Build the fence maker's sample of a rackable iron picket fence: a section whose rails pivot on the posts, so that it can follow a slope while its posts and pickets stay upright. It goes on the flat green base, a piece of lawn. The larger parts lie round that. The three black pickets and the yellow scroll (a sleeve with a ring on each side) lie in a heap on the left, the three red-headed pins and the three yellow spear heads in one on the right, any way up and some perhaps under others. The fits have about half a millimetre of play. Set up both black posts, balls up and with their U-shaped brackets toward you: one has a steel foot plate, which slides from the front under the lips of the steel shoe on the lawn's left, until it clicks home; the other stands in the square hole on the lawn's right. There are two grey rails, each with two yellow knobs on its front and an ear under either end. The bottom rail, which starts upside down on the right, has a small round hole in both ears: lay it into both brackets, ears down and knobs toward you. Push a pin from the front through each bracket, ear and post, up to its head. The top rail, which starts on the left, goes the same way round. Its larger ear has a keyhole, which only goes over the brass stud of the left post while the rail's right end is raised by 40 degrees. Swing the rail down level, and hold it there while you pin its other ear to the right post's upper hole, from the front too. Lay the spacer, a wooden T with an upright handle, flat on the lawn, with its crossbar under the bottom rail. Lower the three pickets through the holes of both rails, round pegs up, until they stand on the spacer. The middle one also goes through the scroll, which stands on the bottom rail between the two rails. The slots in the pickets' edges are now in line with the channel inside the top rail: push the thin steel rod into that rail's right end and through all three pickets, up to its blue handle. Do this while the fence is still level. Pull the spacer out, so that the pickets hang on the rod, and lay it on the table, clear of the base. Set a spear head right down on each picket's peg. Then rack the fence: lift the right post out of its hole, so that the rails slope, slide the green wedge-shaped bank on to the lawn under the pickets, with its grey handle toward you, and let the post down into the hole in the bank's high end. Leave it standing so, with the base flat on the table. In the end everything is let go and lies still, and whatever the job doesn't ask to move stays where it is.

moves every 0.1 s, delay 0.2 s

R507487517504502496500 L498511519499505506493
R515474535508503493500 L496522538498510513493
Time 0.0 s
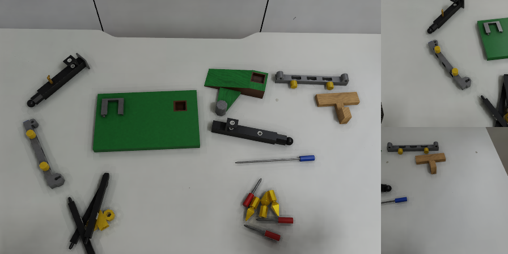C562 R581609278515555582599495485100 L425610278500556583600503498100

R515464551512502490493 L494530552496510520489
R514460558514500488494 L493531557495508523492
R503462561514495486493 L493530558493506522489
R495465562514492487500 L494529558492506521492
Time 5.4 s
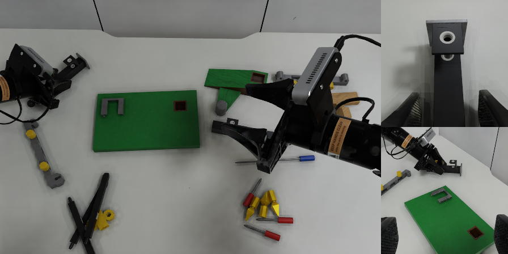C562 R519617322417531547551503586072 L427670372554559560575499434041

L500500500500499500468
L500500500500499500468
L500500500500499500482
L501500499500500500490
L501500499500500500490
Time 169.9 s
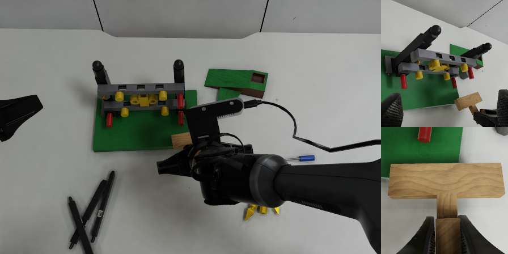C562 R502658320493587549598499517016 L441612318555544571573434485069

R447508524512511503490
R464506532510509503490
R481505535508507501490
R495504534505504499490
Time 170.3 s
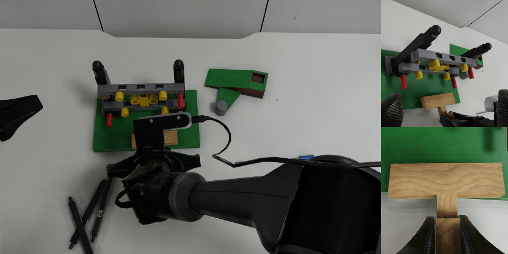C562 R481663324495581558600501508016 L441612318555544571573434485069

R503502535504503498490
R507501535503502497490
R506501534503501497490
R506501524502500497490
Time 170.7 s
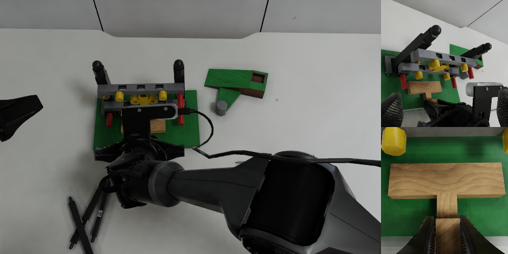C562 R476666333495579561600503504016 L441612318555544571573434485069

R505500513501500497490
R505500506
R504500503
R505500503
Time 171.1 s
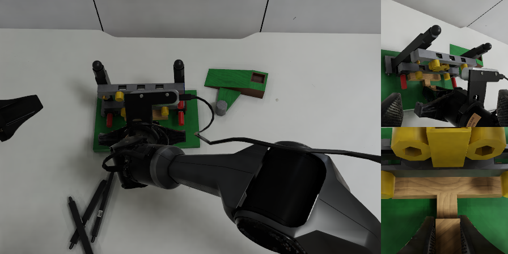C562 R477667340496578562600502503016 L441612318555544571573434485069

R505500503
R504500502
R504500501
R503499501
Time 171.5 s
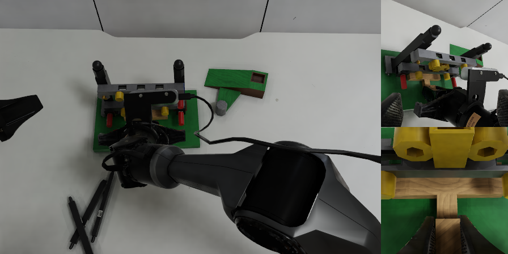C562 R477667340496578562600501504016 L441612318555544571573434485069

R503500501
R502500501
hold
hold
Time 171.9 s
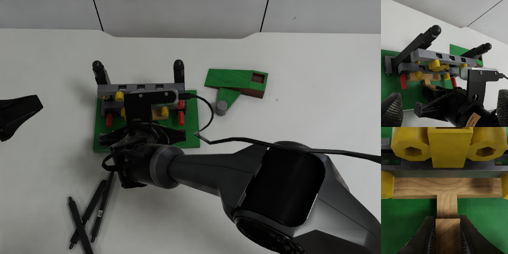C562 R477667340497578562600501504016 L441612318555544571573434485069

hold
R501499500498500501490
R501498500495500501490
R500498499492499501490
R500497499491499501490
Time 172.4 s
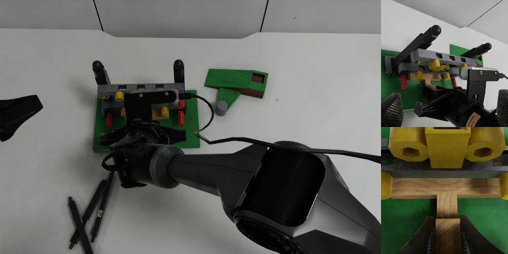C562 R477667340498579562600500504016 L441612318555544571573434485069

R501498499493500502490
R500499498496500502490
R500500498
hold
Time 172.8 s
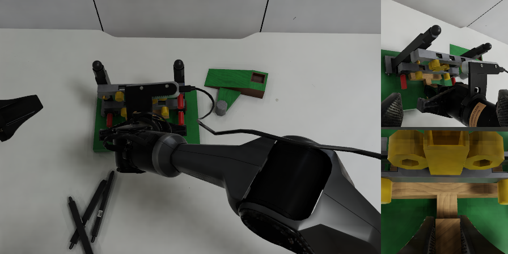C562 R477666340497583556600500504016 L441612318555544571573434485069

hold
hold
hold
hold
R500501498
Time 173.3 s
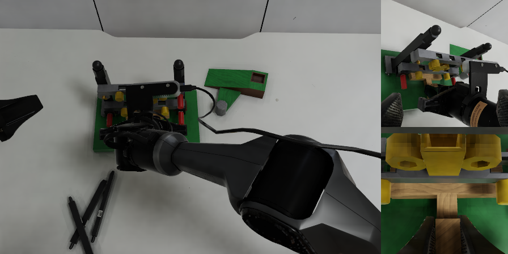C562 R477666340497583555600501504016 L441612318555544571573434485069

hold
hold
hold
R500500500500500500514 L501514495485500497494
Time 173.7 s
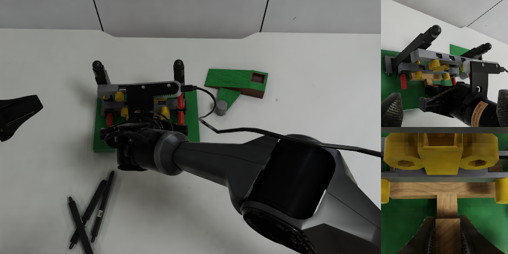C562 R478666340497584555600501504016 L441612318555544571573434485069

L502528489471500494494
R500498501501500500511 L501538486460500494490
R499495503 L501543484456501496493
R500485495 L501543483455501501490
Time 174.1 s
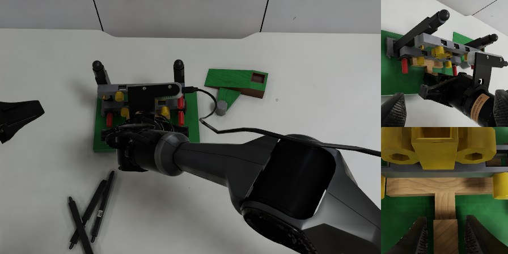C562 R478666339497584554600501503028 L441616316556553563570429497063

R501474487 L501543482455502505493
R506464483502494501500 L500543482456502511490
R509458481503488502500 L498543482457502515493
R518458485504478504509 L497543482461502522490
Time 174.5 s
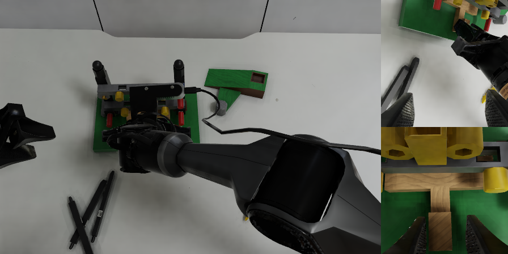C562 R479663337497584554600502503029 L442630312558577529570436531050

R523460489506470507509 L496543482464503527492
R530457493510464510512 L496546483470503530491
R534454495513462512508 L495548483474504532494
R535452493517463514511 L497540488485503523500
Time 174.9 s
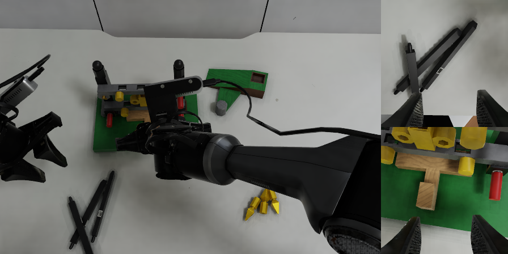C562 R487651331480583553597508524039 L443644306539591488582471549037

R535450492520464515508 L498532495495501514500
R535450490524468516512 L498519502501501506500
R536449489527471516509 L498511502501500503500
R536448489529476515512 L498506502
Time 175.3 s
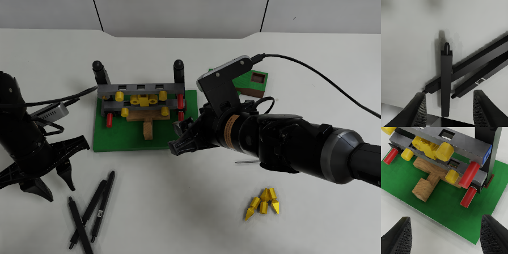C562 R502637328448569550579517559053 L444656301518594470587499549034

R537448488530478515508 L498504501
R528458489527482511507 L498504501
R520467490521486508500 L498504501
R508480492513491504500 L498503501
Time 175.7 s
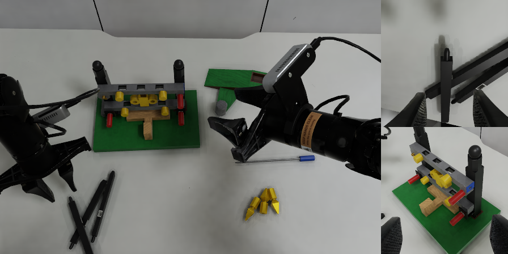C562 R516622326425543551560510579067 L444657301518594470587500550034

R502489494508495501500 L498502501
R499494497505497500500
R498495498504498500500
R498495499503498500500
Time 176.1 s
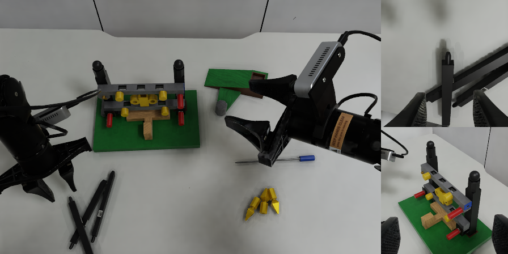C562 R520617324419532549553503585069 L443658301516594470587501549034

R498495499503498500500
R499496500
R499497500
R500497500
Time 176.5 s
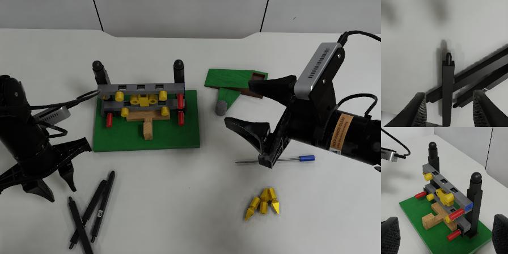C562 R520616324419531549552502585069 L443658301516594471587501549034

R500498501
hold
hold
hold
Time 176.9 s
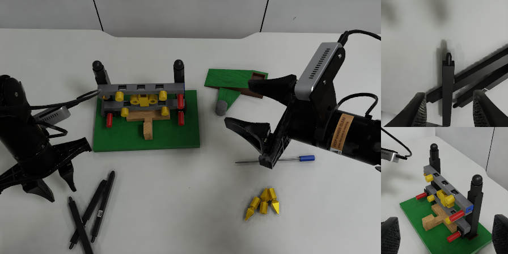C562 R520616323418531549551501586069 L443658301516594471587501549034

hold
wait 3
L502510497500502500500
L503519495
L503520494500503500500
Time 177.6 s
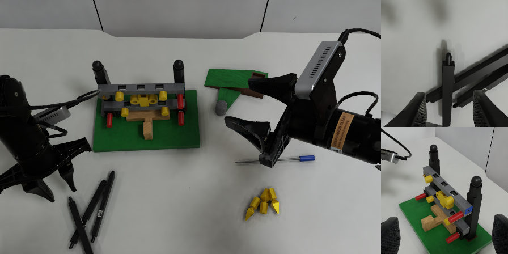C562 R520615324418530549551500586069 L443658301516594471587501549034

L503519494
L504516495
L505514496500501499500
L505511497
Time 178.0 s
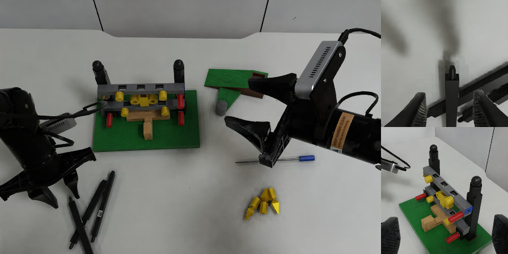C562 R520615324418530549551500586069 L443664300514594470588502547034

L504509497
L504508496
L503508496
L504508496
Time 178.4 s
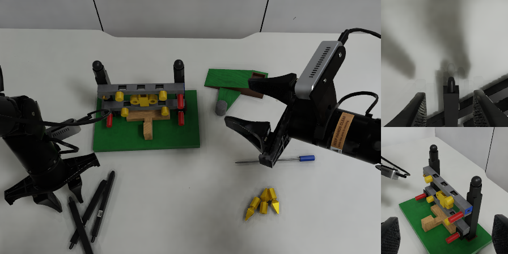C562 R520615324418530549551500586069 L444668299513594470589502546034

L503507496
L503505497
L502502498
L502501499
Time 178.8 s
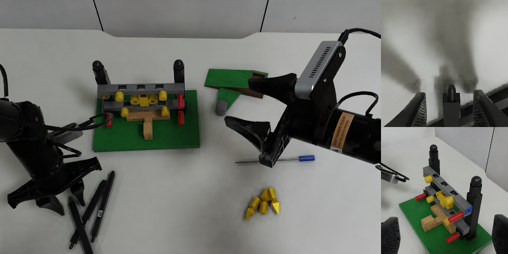C562 R520615324418530549551500586069 L445670298513594470589502546034

L502500498
L502500498
L502500499
L502500499
hold
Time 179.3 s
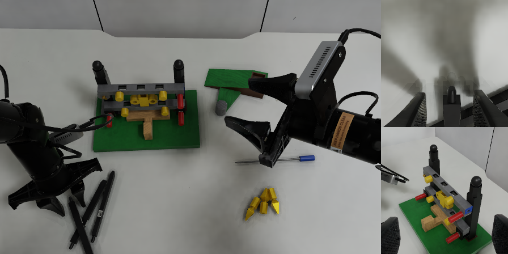C562 R520615324418530549551500586069 L445671298514594470589502546034

hold
hold
hold
L500500500500500500467
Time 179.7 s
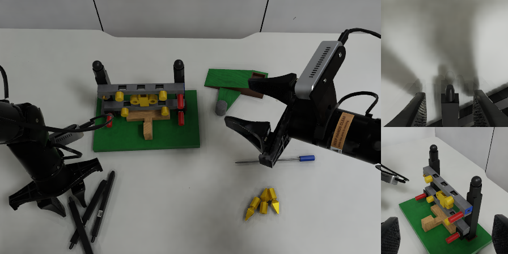C562 R520615324418530549551500586069 L445671298514594470589501546034

L500500500500500500467
L500500500500500500482
L500500500500500500490
L500500500500500500490
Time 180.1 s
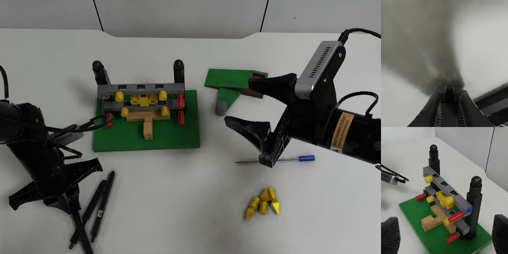C562 R520615324418530549551500586069 L445671298514594470589501546011

L500500500500500500490
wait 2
L500492500
L500483500
L502472503505500498490
L504464507509500496490
L507466512517501494490
L509471514521501493490
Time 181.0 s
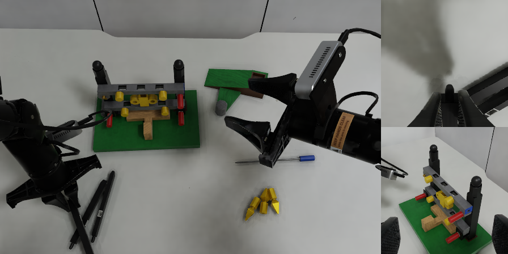C562 R520615324418530549551500586069 L446666299516595473589498546011

L512473520528503492490
L514472525532504491490
L516470530535505492490
L517468531536506494490
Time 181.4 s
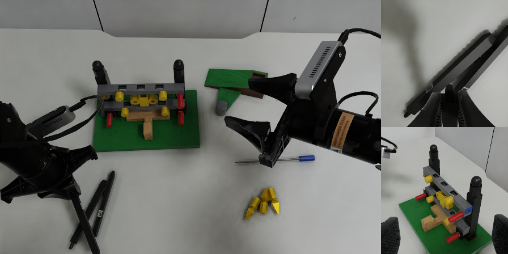C562 R520615324418530549551500586069 L449656302523597495589481541011

L518465533537507496490
L519463534537507498490
L520459537537507500490
L520457538537507502490
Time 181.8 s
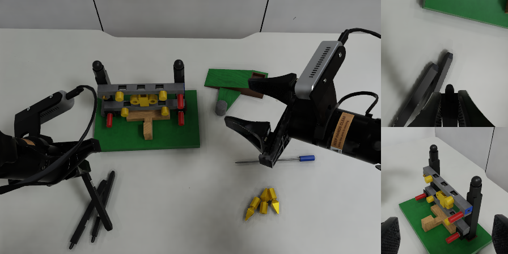C562 R520615324418530549551500586069 L455647310531590530590462523011

L521453540537505506490
L521450542538504508490
L522446544536500511490
L523442547536498514490
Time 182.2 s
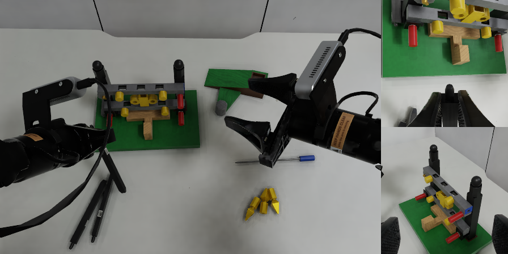C562 R520615324418530549551500586069 L462636320533573560592460498011

L523441548532492517490
L523441548530488518490
L522443546525483519490
L520445545521478518490
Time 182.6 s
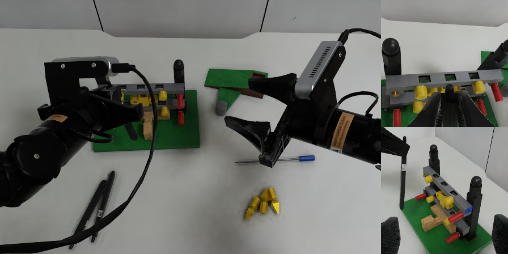C562 R520615324418530549551500586069 L471620334522551583597479488011

L512470530514483512490
L504495516508490506490
L500504507504495501490
L501499505503498499490
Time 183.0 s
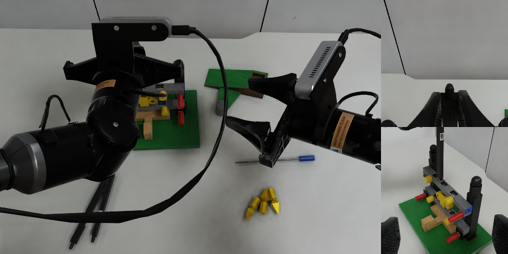C562 R520615324418530549551500586069 L478609346497535594600499503011

L502493503503500499490
L502490503503500499490
L502490503503500499490
L502490503503500499490
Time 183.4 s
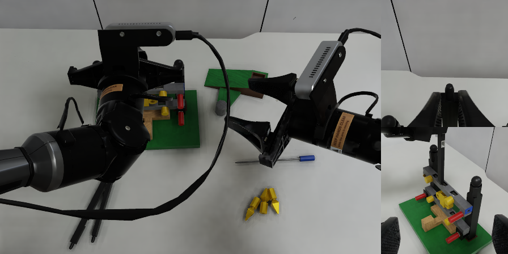C562 R520615324418530549551500586069 L478612347494535594600501506011

L502491503503500499490
L502493502
L501495501
L501498500
L500499500
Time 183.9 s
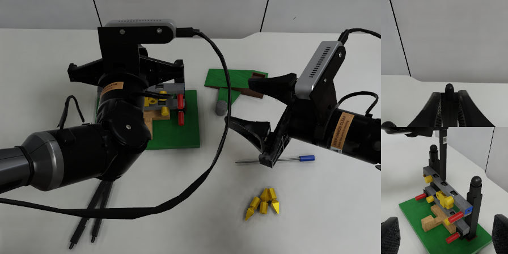C562 R520615324418530549551500586069 L478610348494533594600500506011

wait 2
L500501501
L499502501
L499504501
L499507501
L498507501
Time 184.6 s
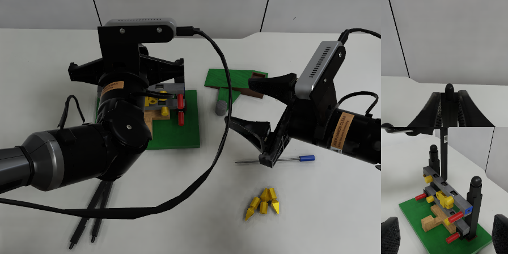C562 R520615324418530549551500586069 L479610348495532595600499506011

L498507500
L497507500
L497507500
L497507500
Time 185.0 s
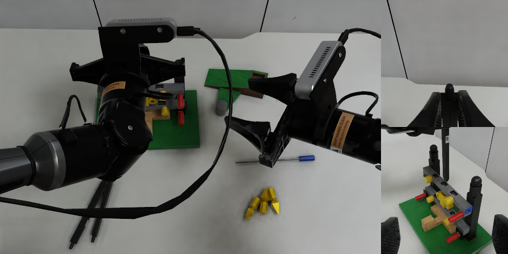C562 R520615324418530549551500586069 L479610348495531595600498506011

L497506500
L497505500
L497504500
L498503500
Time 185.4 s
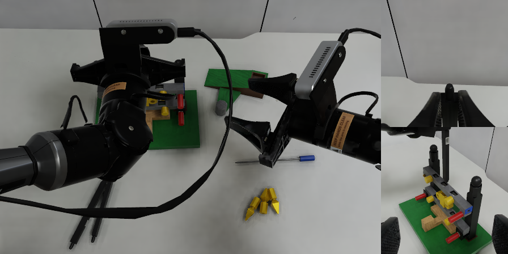C562 R520615324418530549551500586069 L479611348495532595600499506011

L499502500
hold
hold
hold
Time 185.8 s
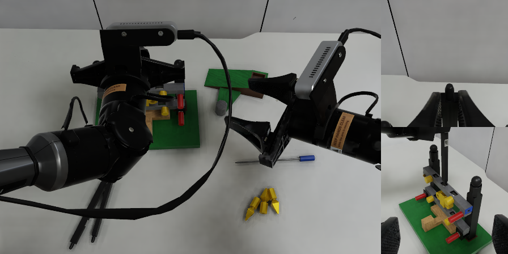C562 R520615324418530549551500586069 L479611348495532595600499506011

L499502500
L499504500
L500505500
L500506500
L500507500
L500507500
L500507500
